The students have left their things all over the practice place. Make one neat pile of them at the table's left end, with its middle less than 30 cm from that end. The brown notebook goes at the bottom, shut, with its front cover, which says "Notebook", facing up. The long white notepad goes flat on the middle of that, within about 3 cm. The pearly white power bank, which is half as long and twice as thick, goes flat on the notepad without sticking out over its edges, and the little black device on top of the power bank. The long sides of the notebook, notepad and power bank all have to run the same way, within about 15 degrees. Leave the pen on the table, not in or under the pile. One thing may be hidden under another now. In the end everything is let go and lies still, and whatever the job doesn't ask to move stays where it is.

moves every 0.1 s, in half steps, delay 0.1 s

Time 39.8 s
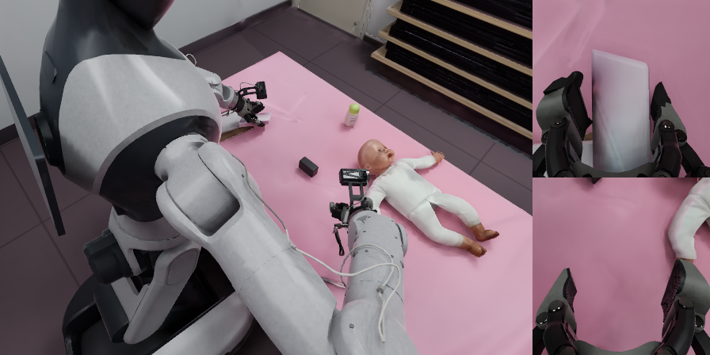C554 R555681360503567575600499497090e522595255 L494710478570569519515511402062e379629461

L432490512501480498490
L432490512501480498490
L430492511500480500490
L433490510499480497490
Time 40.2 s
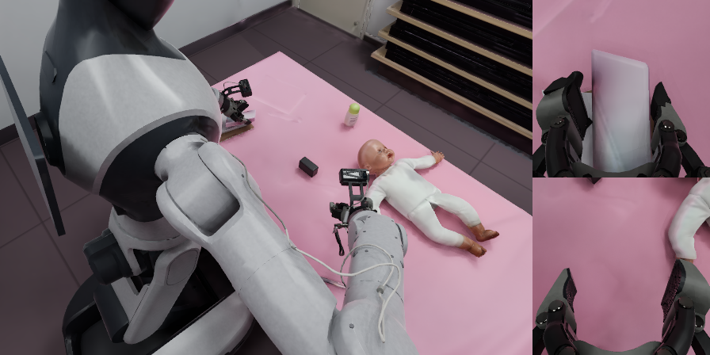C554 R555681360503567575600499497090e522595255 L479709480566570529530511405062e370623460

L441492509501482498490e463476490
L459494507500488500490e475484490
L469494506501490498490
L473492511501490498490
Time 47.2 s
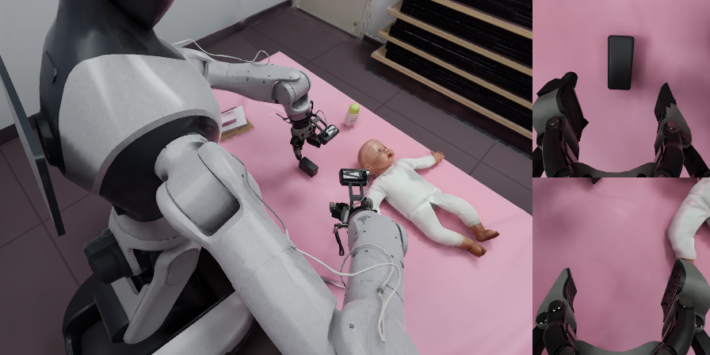C554 R555681360503567575600499497090e522595255 L535701422526593476430502428072e441633448

L514498490499506502500
L514496490
L511498491502504501500
L511498491501506503500
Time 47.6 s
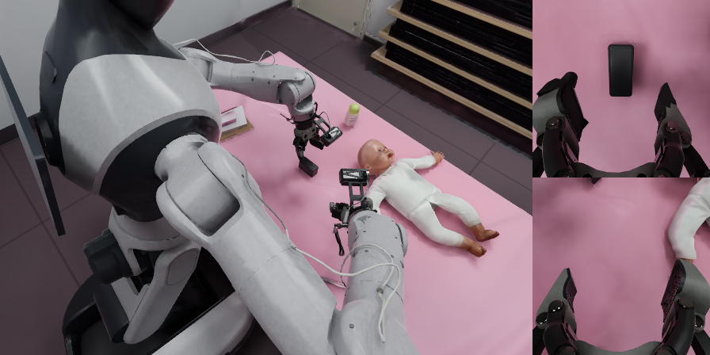C554 R555681360503567575600499497090e522595255 L537701420524594475428500431072e444632446

L510498492
L507498497
hold
hold
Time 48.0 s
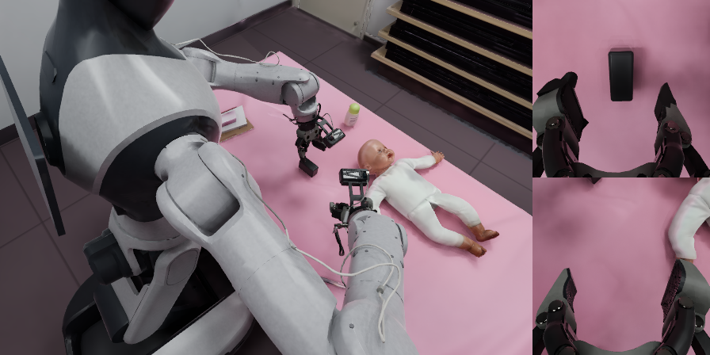C554 R555681360503567575600499497090e522595255 L539701419523594475426500432072e447631444

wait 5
L500528500
L500558500
L496568499
L496560499
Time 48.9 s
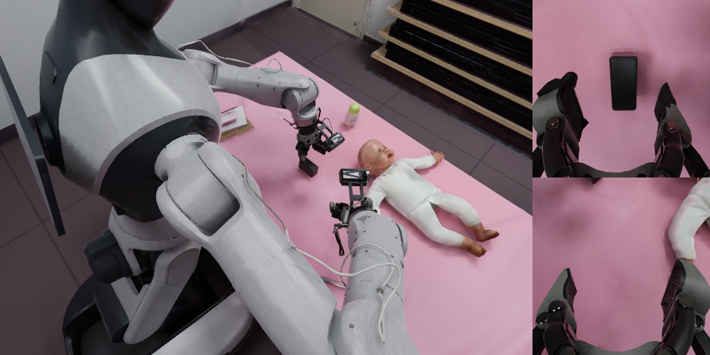C554 R555681360503567575600499497090e522595255 L539708419524594474426500433072e448631442

L497548501
L496544502
L497530501
L496518499
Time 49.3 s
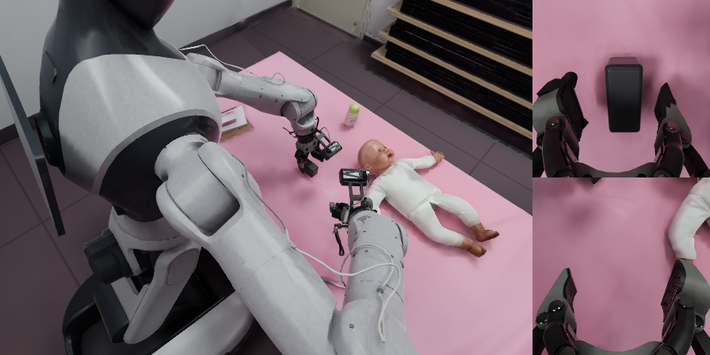C554 R555681360503567575600499497090e522595255 L539717419523594474426500433072e450632439

L498508499500500500460
L497504501500500500460
L497502501500500500460
L497502501500500500472
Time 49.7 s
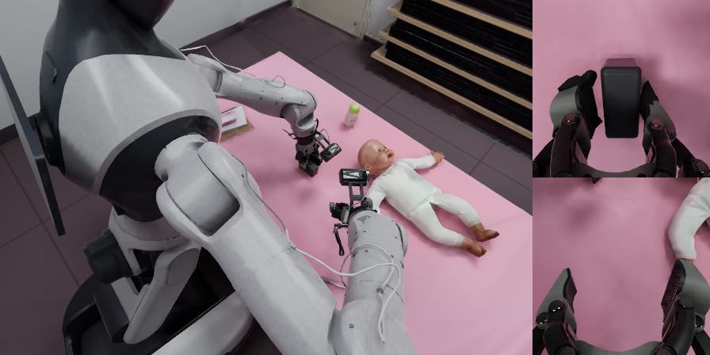C554 R555681360503567575600499497090e522595255 L539718419523594474426500433037e450632438

L499502502500500500477
L499502502500500500477
L499502502500500500477
L490468508500496500490
L482434512502492501490
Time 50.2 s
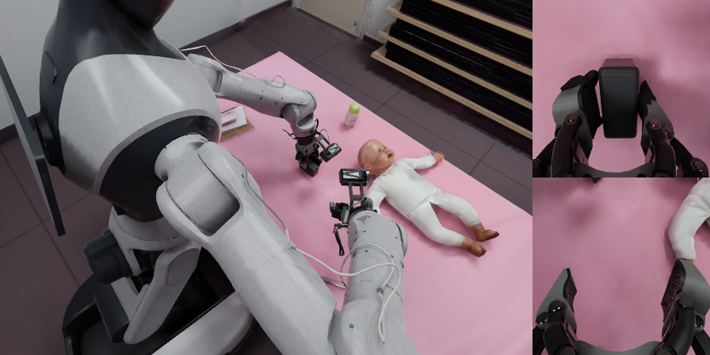C554 R555681360503567575600499497090e522595255 L538717419523594475426500432035e449633439

L469440525499484497490
L456466533498478496490e431514552
L441486542500474500490e427514547
L443488539500476500490
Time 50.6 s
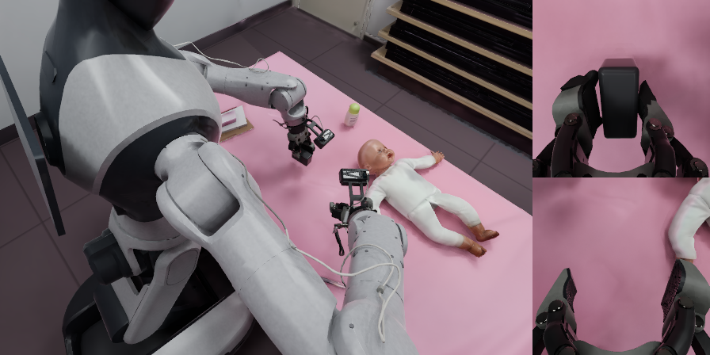C554 R555681360503567575600499497090e522595255 L531709426526594479437500423035e437635449

L443488534498476499490
L442492540498474499490
L442492540498474499490
L442492540500474500490
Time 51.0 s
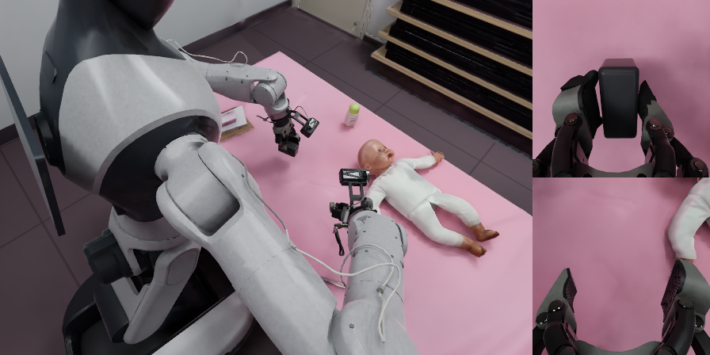C554 R555681360503567575600499497090e522595255 L519707434530594484452500412035e423637455

L443492539500476500490
L443492539498476499490
L441492542498474499490
L441492542500474500490
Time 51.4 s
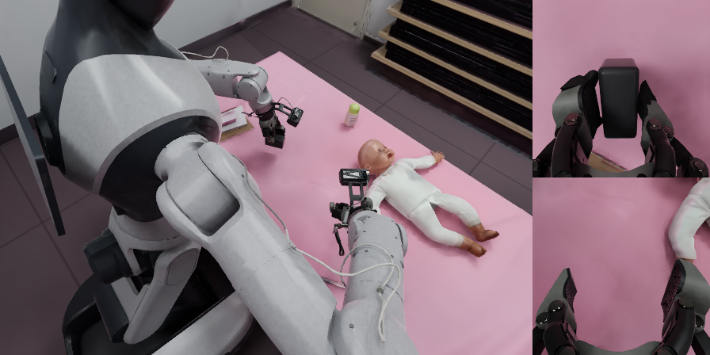C554 R555681360503567575600499497090e522595255 L507706443532594490470500405035e409637459

L442492540500474500490
L442492540498474499490
L443492541498474499490
L443492541500474500490
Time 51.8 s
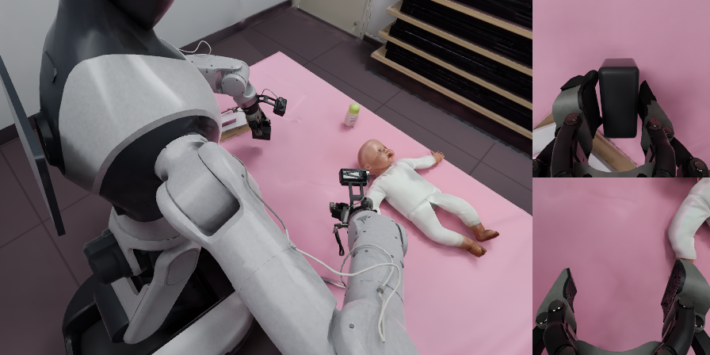C554 R555681360503567575600499497090e522595255 L495705451534594496489500401035e396634461

L442492540500474500490e439486498
L442492540500474500490e438484495
L442492540500474500490
L442492543501474498490
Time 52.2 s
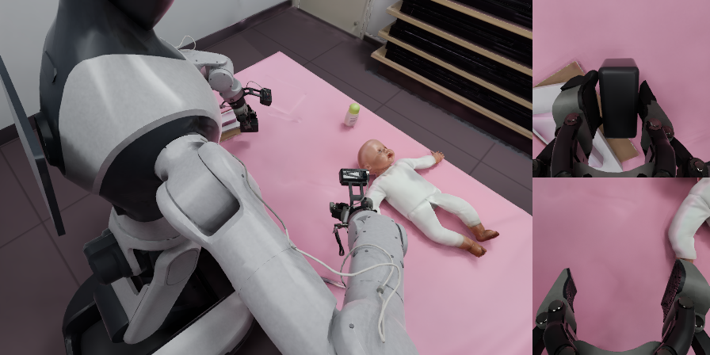C554 R555681360503567575600499497090e522595255 L483703460534594503508500400035e384631461

L442492543501474498490
L441492542500476500490
L441492542500476500490
L443492541500474500490
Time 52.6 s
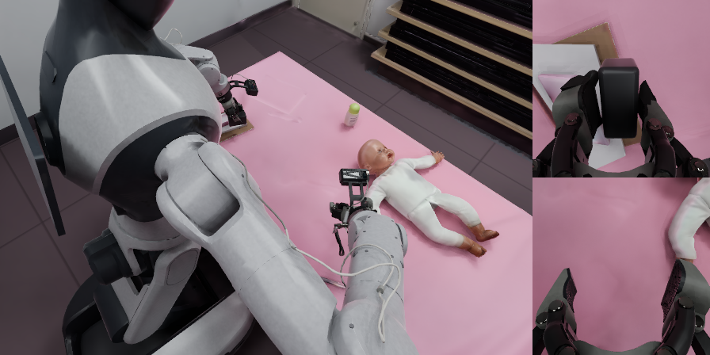C554 R555681360503567575600499497090e522595255 L471702469533594509527500404035e373624462

L466496523500484500490
L472498520500488500490
L468498522500486500490
L465496527502486501490e477484494
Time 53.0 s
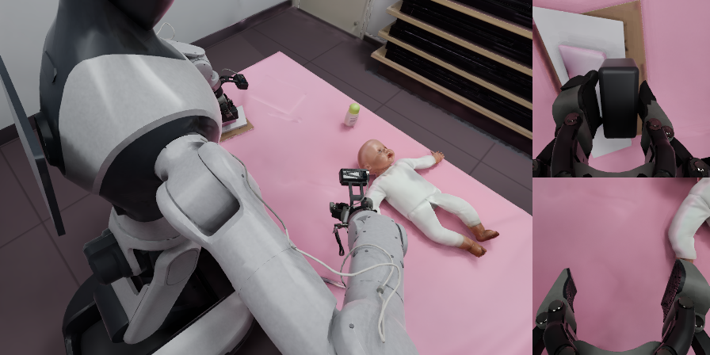C554 R555681360503567575600499497090e522595255 L463702474532594513539500408035e368618462

L475496519500488500490e481490492
L481498514498490499490
L485498512501492498490
L488498511501494498490
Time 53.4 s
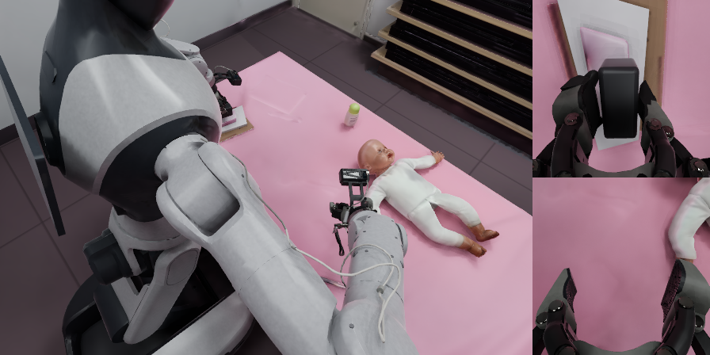C554 R555681360503567575600499497090e522595255 L457701478530594516546500411035e364615461

L491498506500496500490
L494502506
L497506505
L497510505500496500490
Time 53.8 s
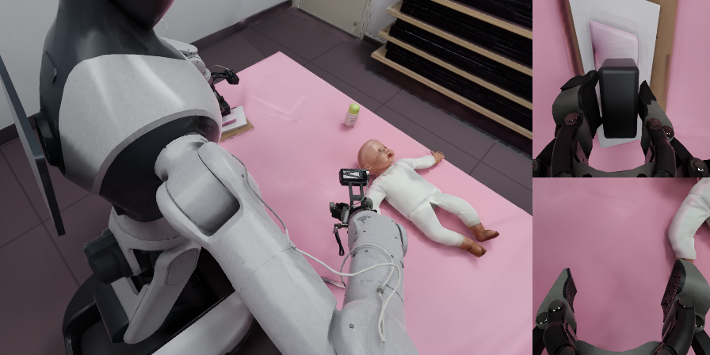C554 R555681360503567575600499497090e522595255 L455702480530594517549500413035e363614461

L498510503
L500506500
hold
hold
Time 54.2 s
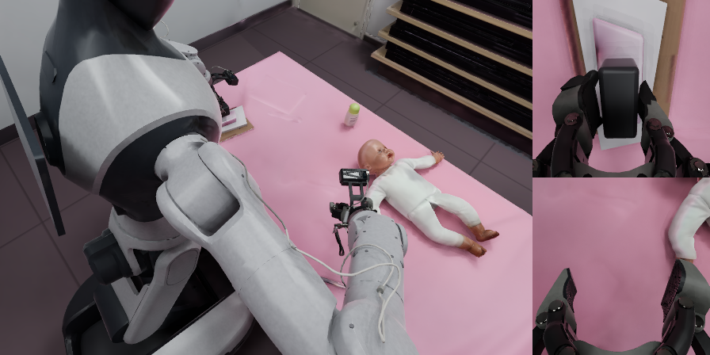C554 R555681360503567575600499497090e522595255 L455703480529594517550500413035e363615460

hold
L502512501
L500524500
L501522498
L503512499
L502502501501498498527
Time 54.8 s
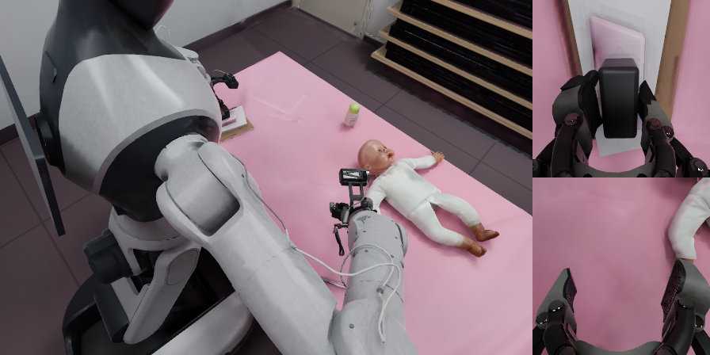C554 R555681360503567575600499497090e522595255 L455707480529594517550500413035e363617460

L502500501500498500527
L501500498498500499522
L502498501498500499505
hold
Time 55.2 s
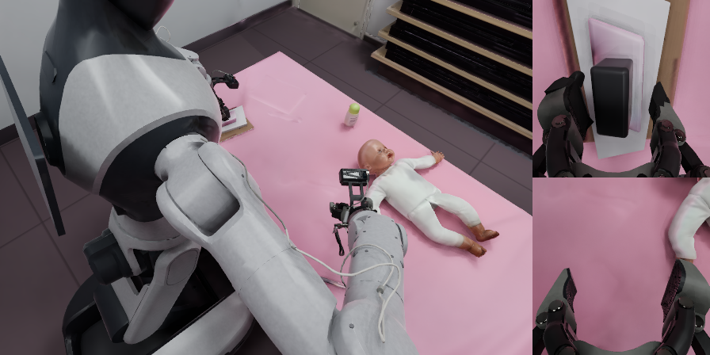C554 R555681360503567575600499497090e522595255 L455707480530594517551500414060e363617459

hold
hold
L497452498
L492404494
L491380496
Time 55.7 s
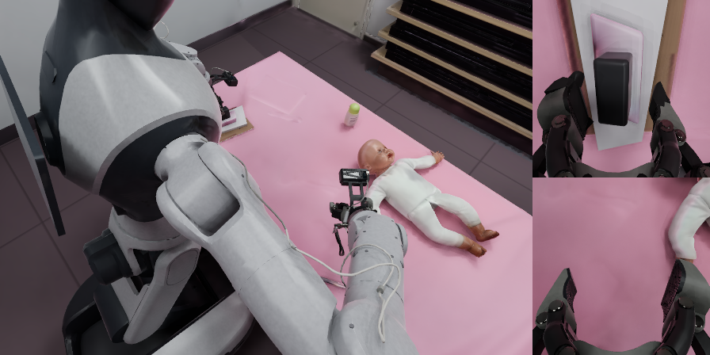C554 R555681360503567575600499497090e522595255 L454701480529594516551499414061e363611461

L486384493
L489416495e486428503
L489450495504506505500e467530470
L492472494e453580459
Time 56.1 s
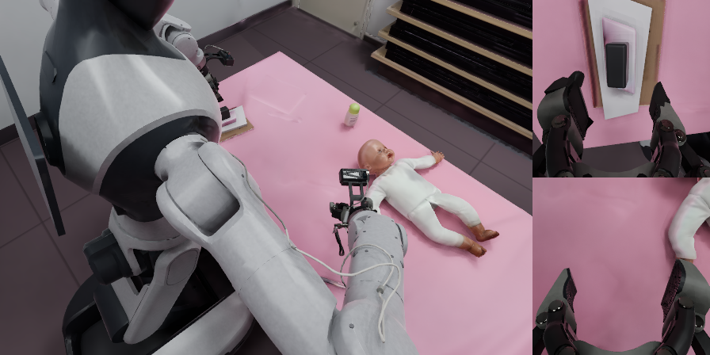C554 R555681360503567575600499497090e522595255 L452683479530594517551500414061e363586467

L502472501e455586460
L503482499e458592462
L504488501e460592466
L507490500e463590468
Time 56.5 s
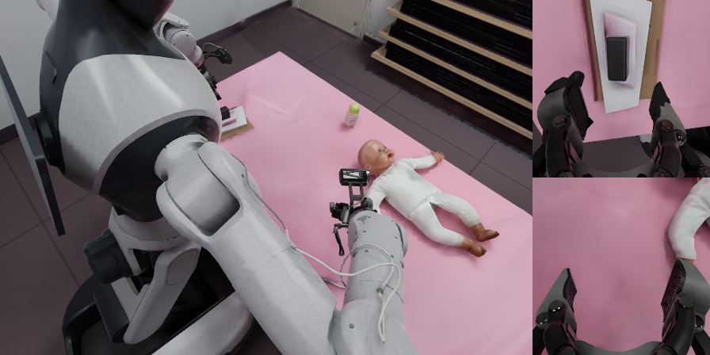C554 R555681360503567575600499497090e522595255 L451680478529594517551500414061e362585466

L507492500e467588470
L507494500e468584472
L507494500e470582473
L508494498e473578475
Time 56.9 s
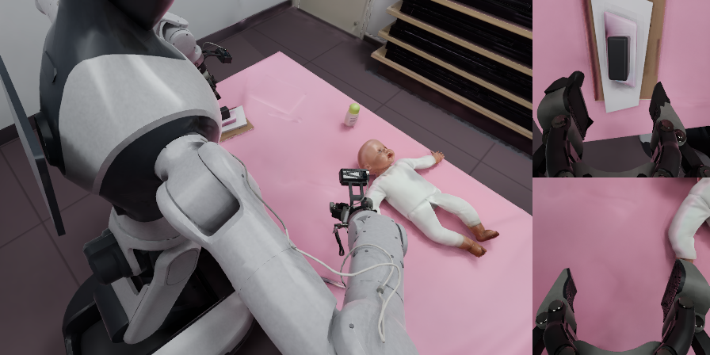C554 R555681360503567575600499497090e522595255 L451680479529594517551500414061e361587465

L507496497e475574476
L508498496e478568478
L513498494e485560483
L518498488e494544491
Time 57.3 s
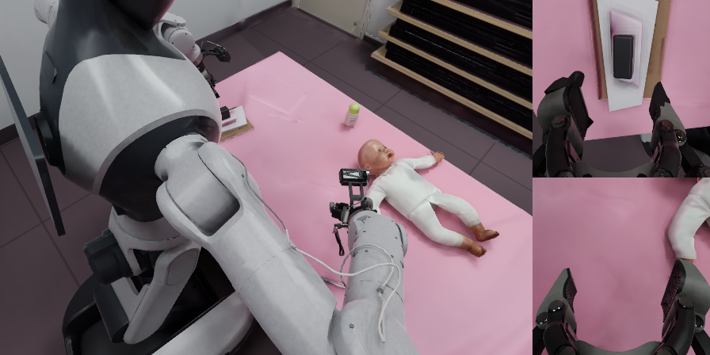C554 R555681360503567575600499497090e522595255 L450679480528594518552501414061e358591463

L517498490
L508498496
hold
hold
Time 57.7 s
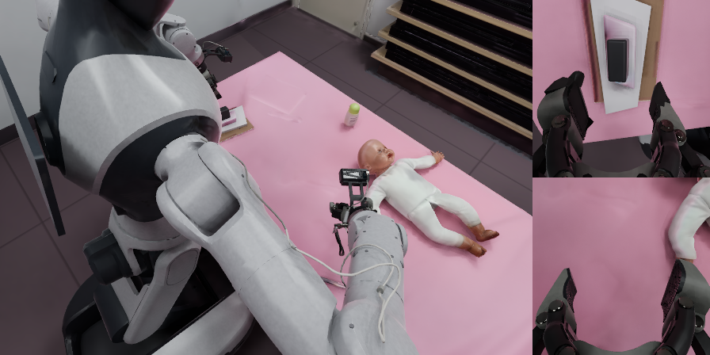C554 R555681360503567575600499497090e522595255 L452679479530594517551500414061e357596462

hold
hold
hold
hold
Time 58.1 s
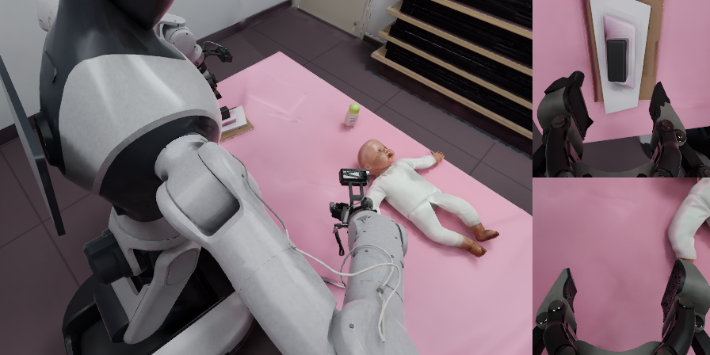C554 R555681360503567575600499497090e522595255 L452679479530594517551500414061e357596462

hold
hold
hold
hold
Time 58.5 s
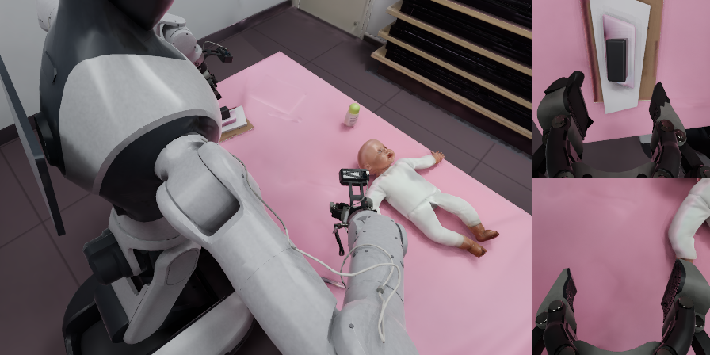C554 R555681360503567575600499497090e522595255 L452679478530594517551500414061e358596462

hold
hold
hold
hold
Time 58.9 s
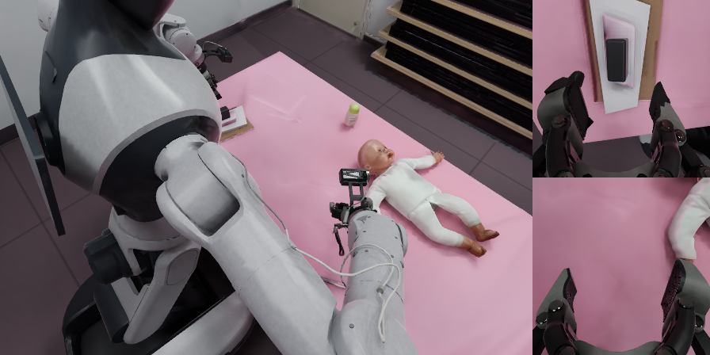C554 R555681360503567575600499497090e522595255 L452679478530594517551500414061e358596462

hold
hold
hold
hold
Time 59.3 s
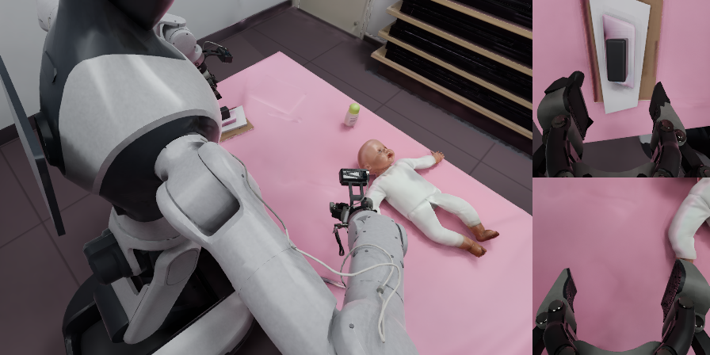C554 R555681360503567575600499497090e522595255 L452679478530594517551500414061e358596462

done
